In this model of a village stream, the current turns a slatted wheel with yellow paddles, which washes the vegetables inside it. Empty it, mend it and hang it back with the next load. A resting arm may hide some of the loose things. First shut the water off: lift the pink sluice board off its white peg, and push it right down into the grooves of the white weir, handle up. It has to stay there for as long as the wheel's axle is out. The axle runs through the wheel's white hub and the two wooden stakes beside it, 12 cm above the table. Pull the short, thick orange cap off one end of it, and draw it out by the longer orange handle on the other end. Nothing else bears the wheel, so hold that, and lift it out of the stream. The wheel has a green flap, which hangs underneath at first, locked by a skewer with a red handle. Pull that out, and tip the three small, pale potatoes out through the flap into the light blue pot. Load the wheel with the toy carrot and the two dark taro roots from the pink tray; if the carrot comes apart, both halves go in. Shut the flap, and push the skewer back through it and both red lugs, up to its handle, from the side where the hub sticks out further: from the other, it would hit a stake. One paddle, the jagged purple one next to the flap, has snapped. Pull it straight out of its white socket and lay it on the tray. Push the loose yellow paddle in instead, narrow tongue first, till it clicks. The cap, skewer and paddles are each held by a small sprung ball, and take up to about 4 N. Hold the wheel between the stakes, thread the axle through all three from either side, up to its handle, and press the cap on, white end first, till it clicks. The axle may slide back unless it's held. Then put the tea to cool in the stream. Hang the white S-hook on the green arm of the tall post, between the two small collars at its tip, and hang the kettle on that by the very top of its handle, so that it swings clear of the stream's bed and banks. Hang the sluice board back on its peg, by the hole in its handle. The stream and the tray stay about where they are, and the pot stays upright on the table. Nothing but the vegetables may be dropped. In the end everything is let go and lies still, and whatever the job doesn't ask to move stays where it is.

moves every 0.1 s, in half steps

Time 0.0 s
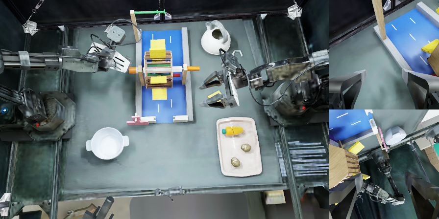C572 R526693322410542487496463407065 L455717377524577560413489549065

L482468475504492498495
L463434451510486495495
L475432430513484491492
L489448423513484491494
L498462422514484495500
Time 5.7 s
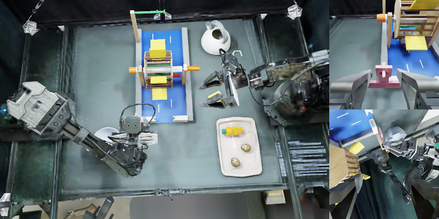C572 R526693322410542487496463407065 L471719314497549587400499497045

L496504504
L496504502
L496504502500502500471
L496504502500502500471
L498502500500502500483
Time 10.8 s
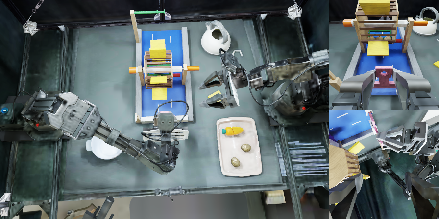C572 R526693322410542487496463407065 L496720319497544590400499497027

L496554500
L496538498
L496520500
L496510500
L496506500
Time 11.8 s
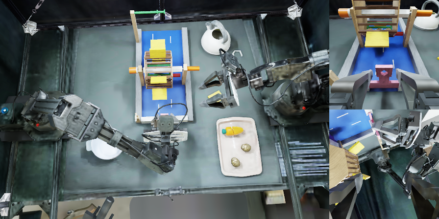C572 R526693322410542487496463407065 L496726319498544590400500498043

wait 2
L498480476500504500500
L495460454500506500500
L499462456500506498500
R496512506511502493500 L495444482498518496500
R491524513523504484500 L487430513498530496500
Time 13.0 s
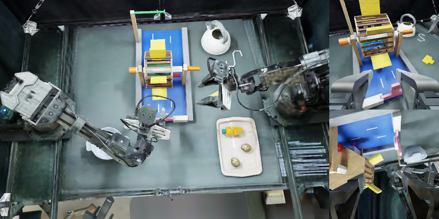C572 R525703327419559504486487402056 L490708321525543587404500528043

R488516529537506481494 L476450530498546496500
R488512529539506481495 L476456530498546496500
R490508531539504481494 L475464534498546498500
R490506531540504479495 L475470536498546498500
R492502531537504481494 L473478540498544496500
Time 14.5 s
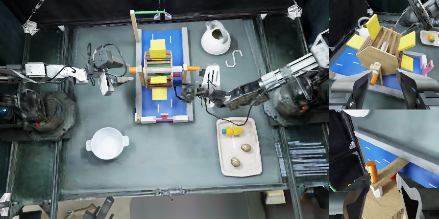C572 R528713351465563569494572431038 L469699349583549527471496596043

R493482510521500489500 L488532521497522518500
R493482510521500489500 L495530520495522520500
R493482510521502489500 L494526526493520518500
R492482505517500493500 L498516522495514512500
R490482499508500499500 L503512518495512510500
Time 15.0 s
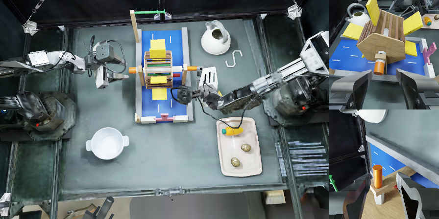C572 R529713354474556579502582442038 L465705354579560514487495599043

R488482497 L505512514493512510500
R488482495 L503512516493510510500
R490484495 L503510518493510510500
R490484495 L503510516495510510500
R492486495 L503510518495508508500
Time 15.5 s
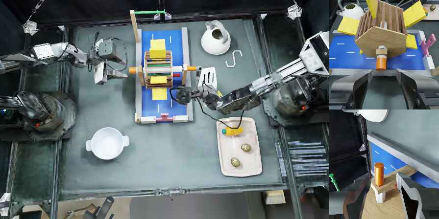C572 R528712354474555579502582443038 L464708356575566505495497600043

R494488498 L505508514496506506500
R498492498 L507502513
R500494500 L509500509
R498496500 L510500507
L510500507
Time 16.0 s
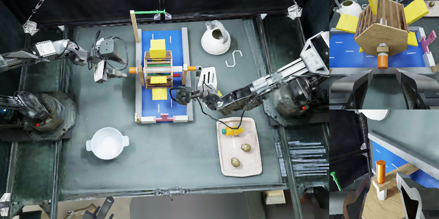C572 R528711353473555579502582443038 L463709357573568503498498600043

L510498507
L508498507
L504498504
hold
hold
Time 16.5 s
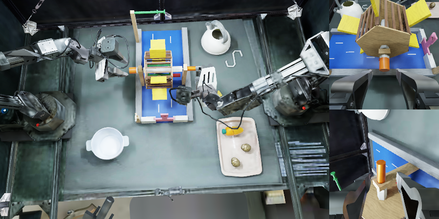C572 R528711353473555579502582443038 L465709358573568503497499600043

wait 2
R495508512 L512510501
R490514523 L524520504
R488522533 L532526502
R487528537500502500500 L536528499
R492522526 L524518498
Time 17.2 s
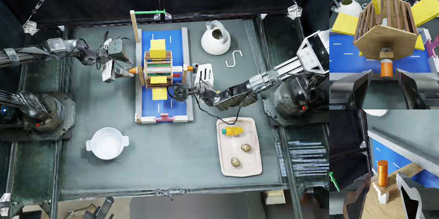C572 R525713358471555578501582443038 L470713359573568503497498600043

R499514514 L510508497
R504510504
R504510502 L502500496
R504512502500502498471 L502498496500502500466
R504510502500502498471 L502498496500502500466
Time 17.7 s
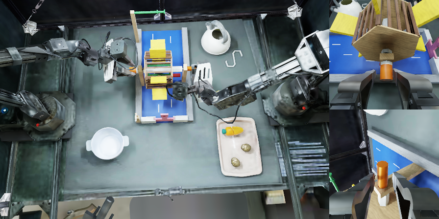C572 R524713358471554579501582443021 L471714358574568503498499600026

R504508502500502500484 L500500496500500500478
R506510502498502500493 L498500504500498500488
R504510500498500498493 L500498502500498498488
R504510500498500498494 L500498502500498498488
R504508500 L494504504500500502490
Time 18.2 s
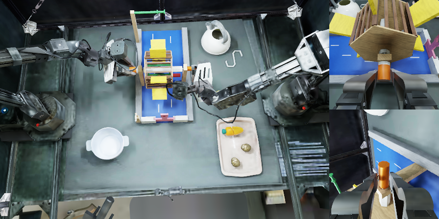C572 R524713359471554579500582443016 L471714358574568502498498600021

R504508500 L487506507
R504508500 L480506505
R504508500 L472504504
R506508500 L458504505
R504508500 L446502500
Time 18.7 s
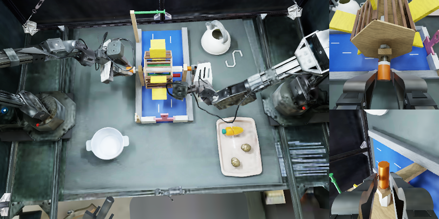C572 R524713359471554579500582443016 L467714358573568502499499600021

R504508500 L447516490
R506508500 L452530476498500500490
R504508500 L471552460
R504508500 L485566455
R506508500 L493560459
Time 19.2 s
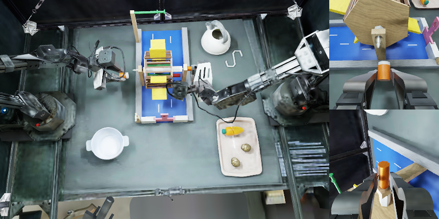C572 R524713359471554579500582443016 L461721354574567504498497600021

R504508500 L495566454
R504508500 L495572452
R506508500 L493560459494498502490
R504508500 L492556469492496501490
R504508500 L492560477494496502490
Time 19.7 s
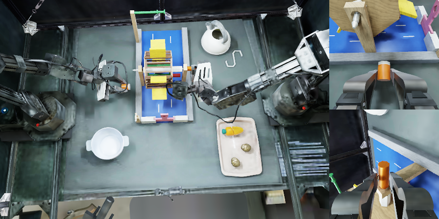C572 R524713359471554579500582443016 L461731349574567504498497600021

R504508500 L491562479494498502490
R504508500 L491560483494498502490
R504508500 L491540485
R506508500 L491520485
R506508500 L491508485
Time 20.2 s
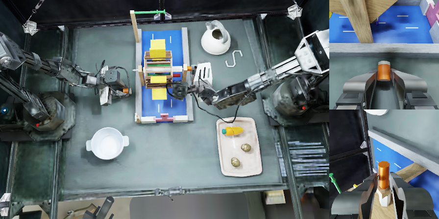C572 R524713359471554579500582443016 L461741348574567504496498600021

R504508500 L491506485
R504508500 L491506485498504502519
R506508500 L493504489500504502519
R504508500 L496504494500502502513
R504508500 L496504496
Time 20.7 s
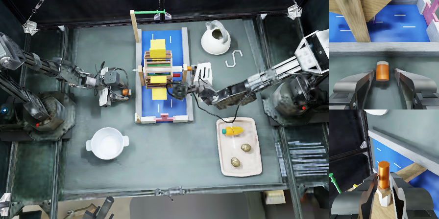C572 R524713359471554579500582443016 L461741346574567503497499600038

R504508500 L496502498
R504508500
R504508500
R504508500 L500472494506504498500
R504508500 L503442490510508499500
R504508500 L508440495512508497500
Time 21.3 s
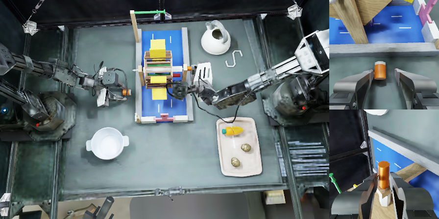C572 R524713359471554579500582443016 L459738345573568502499498600038

R504508500 L515454491523516494506
R504508500 L523462488531522492506
R504508500 L528464480533524492507
R506506502 L524468476533524492500
R504506500 L526468476533524492506
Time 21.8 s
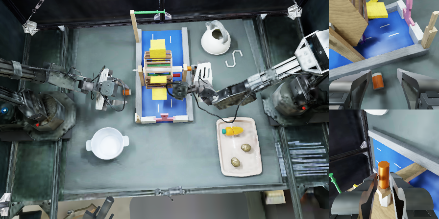C572 R524713359471554579500582443016 L463731340575566504518472594048

R504508500 L524470476531524492500
R504508500 L526468474529524492506
R504508500 L526466476529524492500
R504508500 L530466478531524490506
R506506502 L532464478531524490500
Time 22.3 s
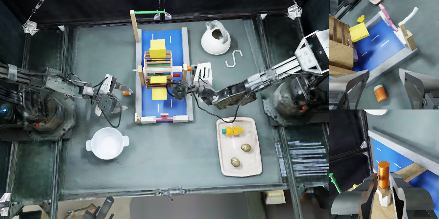C572 R524713359471554579500582443016 L466726333578563503537449578056

R504508500 L535462482531522490507
R506508500 L539460487531522488505
R504508500 L543458493531520488500
R504508500 L544458495531520488500
R504508500 L546458503533518488500
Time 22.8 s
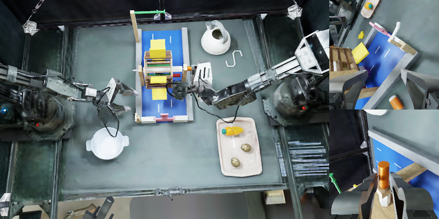C572 R524713359471554579500582443017 L472721330581559504549430552061

R504508500 L547460509535516488500
R504508500 L549462520535512488500
R504508500 L548466526533508490500
R504508500 L540470523523502492500
R504508500 L537480515511500491500
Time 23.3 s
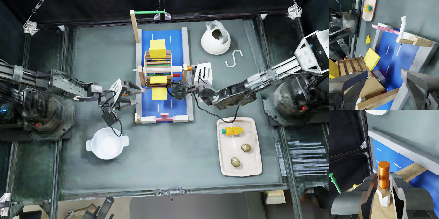C572 R524713359471554579500582443017 L477718333583555510551419528061

R504508500 L535488509503498492500
R504508500 L536490507501498492500
R504508500 L534488506500498494500
R504508500 L531488508500498494500
R504508500 L532488506501498492500
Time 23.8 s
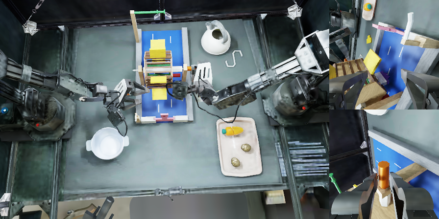C572 R524713359471554579500582443017 L481720333583555511551418526061

R504508500 L532490506501500492500
R504506500 L528486506501500492500
R504508500 L522484506500498494500
R504508500 L520482507498496494500
R506508500 L518482507498496494500
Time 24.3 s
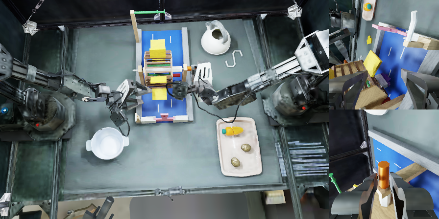C572 R524713359471554579500582443017 L483721334583555511551418525061

R504508500 L516482505498498494500
R504508500 L514484505498498494500
R506508500 L512484505
R504508500 L508490505
R504508500 L504494504
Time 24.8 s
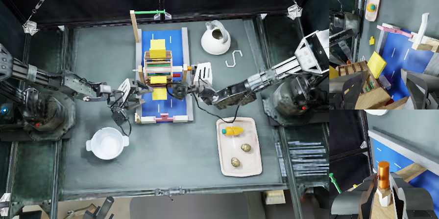C572 R524713359471554579500582443017 L485719334584553511549417526061

R504508500 L502496502
R504508500
R504508500
R504508500
R504508500
R504508500
R504506500 L502496502
R502504500 L502494504
R502502500500500500490 L518496503500500498500
R500500500 L534494504500498494500
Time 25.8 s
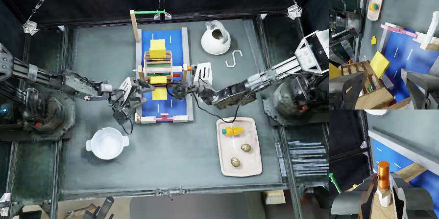C572 R524713359471554579500582443016 L487717335585551511547416527061

L544496503501498492500
L548496503501500492500
L536482503495500482500
L522468502492498471500
L516458505491498463496
